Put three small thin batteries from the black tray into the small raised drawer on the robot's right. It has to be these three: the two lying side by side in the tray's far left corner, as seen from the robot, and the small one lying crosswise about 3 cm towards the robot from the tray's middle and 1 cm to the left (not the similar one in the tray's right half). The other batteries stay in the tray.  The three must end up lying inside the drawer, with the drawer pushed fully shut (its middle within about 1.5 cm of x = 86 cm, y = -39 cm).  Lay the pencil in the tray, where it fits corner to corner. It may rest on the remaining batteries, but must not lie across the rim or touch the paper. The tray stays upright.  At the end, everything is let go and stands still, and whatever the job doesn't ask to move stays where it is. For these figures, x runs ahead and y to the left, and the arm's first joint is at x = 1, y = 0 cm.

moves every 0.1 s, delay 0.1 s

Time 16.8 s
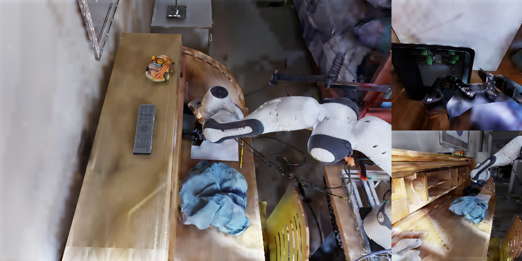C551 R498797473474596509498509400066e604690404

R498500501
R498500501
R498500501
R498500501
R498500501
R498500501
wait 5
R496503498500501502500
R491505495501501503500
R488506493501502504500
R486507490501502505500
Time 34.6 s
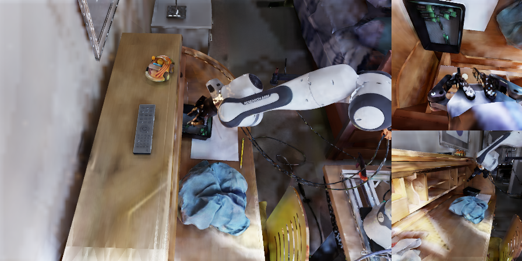C551 R492754465434574511499514401037e622660407

hold
R499502501
R498501501
R498501501
R497501501
R497501501
R497501501
R497501501
R497501501
R483501504
R468502506
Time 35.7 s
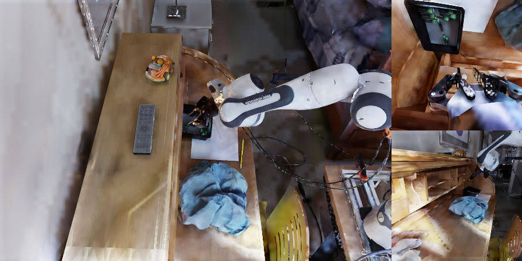C551 R493754465434574511499514401037e622660406

R469503506
R470505504
R475506503
R481504502
R486503501
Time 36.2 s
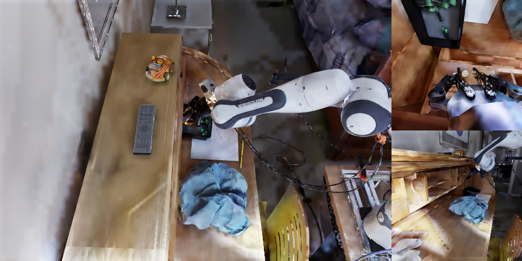C551 R484754465433573512499515401037e617664406

R491503501
R495503502
R497503502
R498503502
R498503502499501499462
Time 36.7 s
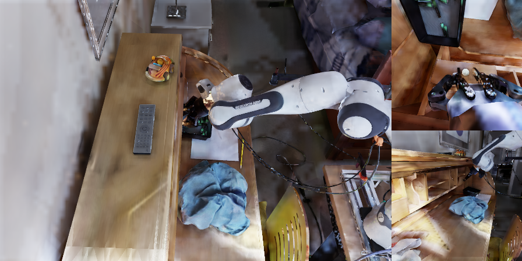C551 R482754465433574512499515401037e616666405

R498502501499501499462
R499502500499500500465
R499500500500500500474
R500500500500500500478
R500500500500500500478
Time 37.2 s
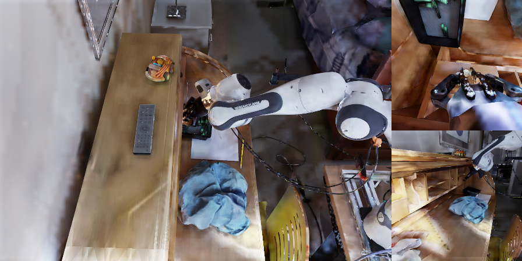C551 R482755466434574511498514401021e616666406

R500500500500500500478
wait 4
R505500499
R510500497
R515499497
R520499496
R527499496
R534499495
R538499494
R538498493
R534498492
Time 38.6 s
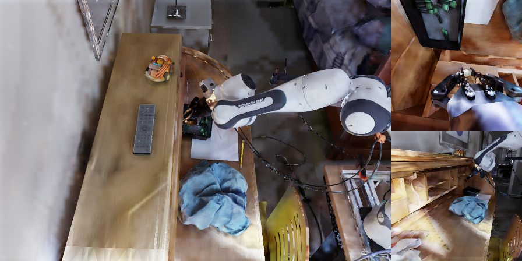C551 R487755467434574511498513401022e619664407

R531497492
R528496491
R526496492
R523495492
R522495493
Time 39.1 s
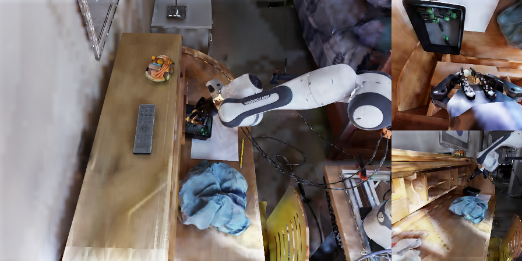C551 R493756467434574511498513401021e622660408

R521494495
R519494496
R517494495
R514493495
R513493494
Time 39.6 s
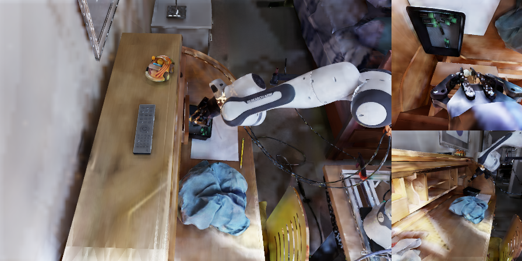C551 R495756467434575511498512401021e624659409

R512493494
R512493494
R510493494
R507493495
R504494496
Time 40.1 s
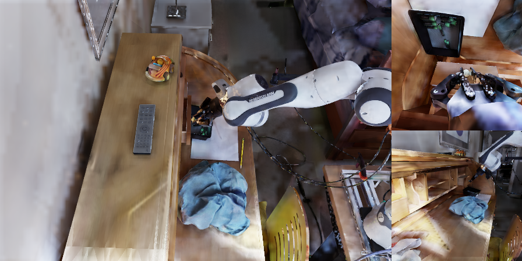C551 R498755466434574511498514401022e626657409

R501496498
hold
R498501501
R498502501
R498502501
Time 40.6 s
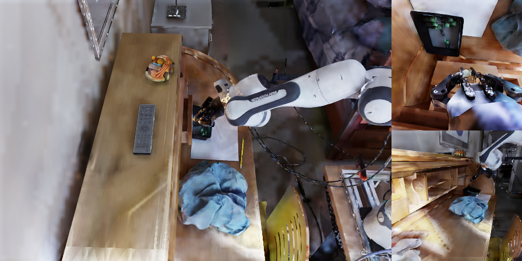C551 R499754465434574512498514401021e627656408

R498502501
R498502501
R498502501
R498502501
R498502501
R498502501500500500516
R498502501500500500516
R498502501500500500516
R498503501500500500509
R499504501
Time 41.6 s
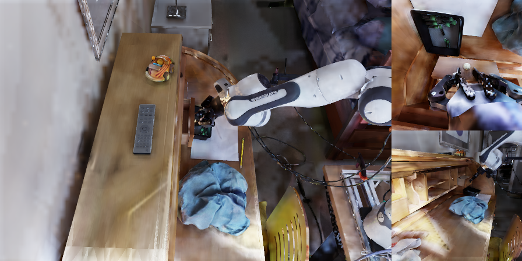C551 R499753465434574512498514401038e627656408

R499504500
R499503500
R499502500
hold
hold
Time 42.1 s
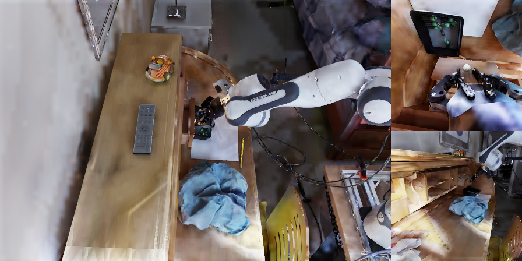C551 R498754465434574512498514401038e627656409

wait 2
R512499498
R525499496
R530509498499501496500
R533518501498502492500
R528529505497503489500
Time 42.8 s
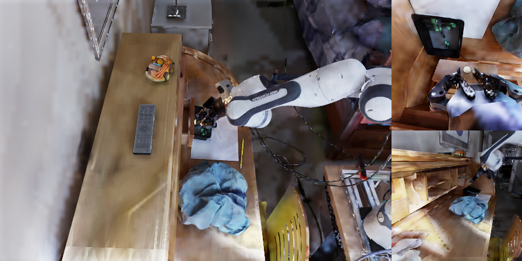C551 R503758467435575512498514401038e627656409

R523536507496504486500
R516530506497504488500
R505529513496504493500
R495531520495504497500
R494526520495504499500
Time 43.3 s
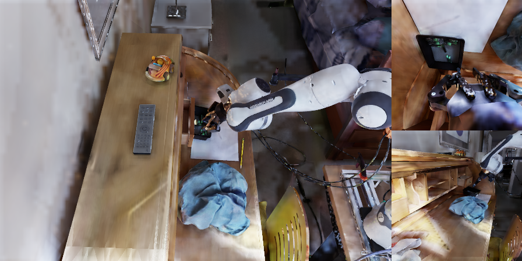C551 R506768469443581512497512401038e623660408

R488527527494504501500
R483527530494504504500
R481524529494504505500
R478525530493503507495
R477524528493502507495
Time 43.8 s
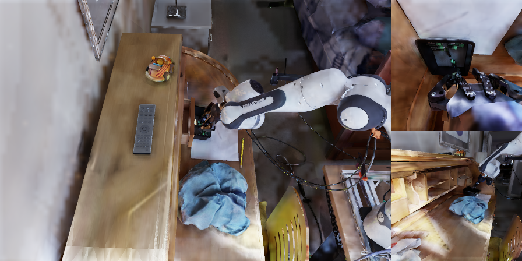C551 R501779479440579511491507401034e619672415

R478521526494502507500
R481516523495501506500
R484514518496501505500
R486511515496500505500
R488509512496500505500
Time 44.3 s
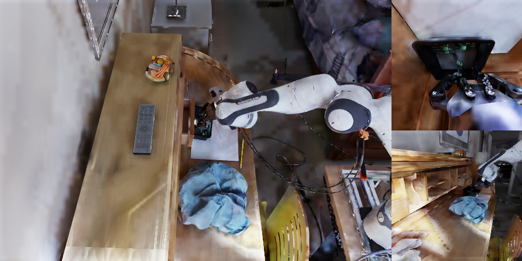C551 R496785486436576510488503401032e618683420

R490508510496500504500
R492507509496500504500
R493506508497499503500
R493505507497499503500
R494505506497499503500
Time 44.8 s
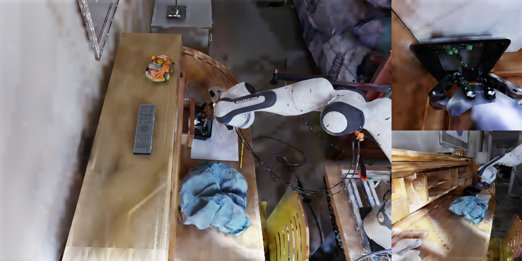C551 R494788489433574510487501401032e617690422

R495503504497499502500
R497502502497499502500
R498500501497499501500
R498499500497499501500
R499499499
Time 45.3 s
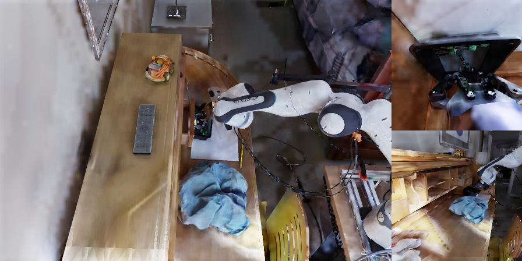C551 R493789491432573509486500401032e617693423

R499499498
hold
hold
hold
hold
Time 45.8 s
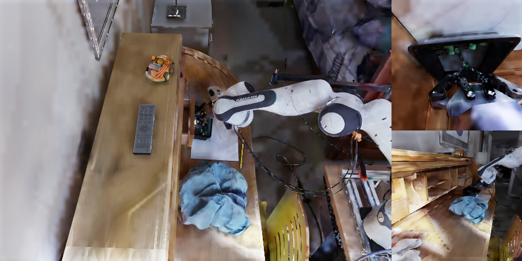C551 R492788490431572507487497401032e617694423

hold
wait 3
R494504502501498500500
R488508503
R487508503
R486510502502498500500
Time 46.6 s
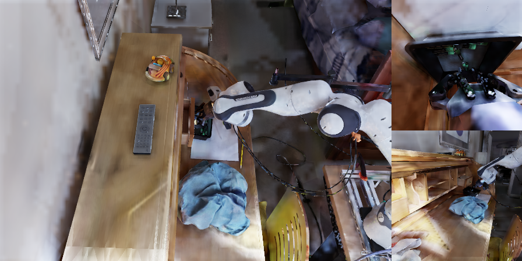C551 R491789490431572505489496401032e617696423

R487511501502497499500
R489510502503497498500
R491509502503497498500
R492509502503498498500
R493509502503499498500
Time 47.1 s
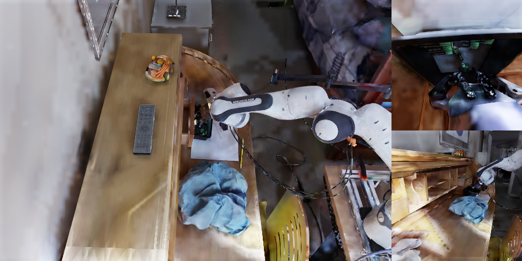C551 R487792489430571503492496400032e615702422

R494509502503499498500
R495509502503499498500
R497508501503499498500
R498506501503500497500
R499504501502500497500
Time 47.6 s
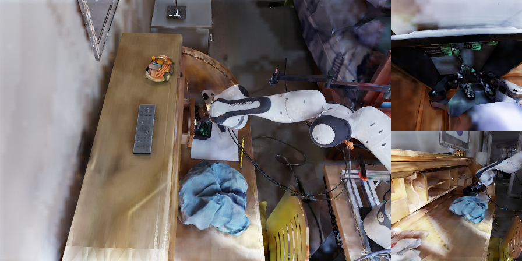C551 R485794489429571503492496400032e614705421

R499502502502500497500
R500502502502500497500
R500502502502500497500
R500503501502500497500
R500502500501501498467
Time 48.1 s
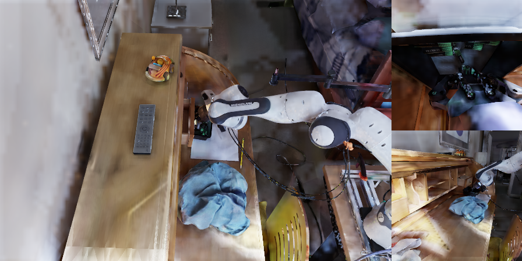C551 R485795490430572504493498400031e613706421

R500502500500501499467
R500501501500501499470
R501501501500501500479
R501501501500500500481
R501501501500500500481
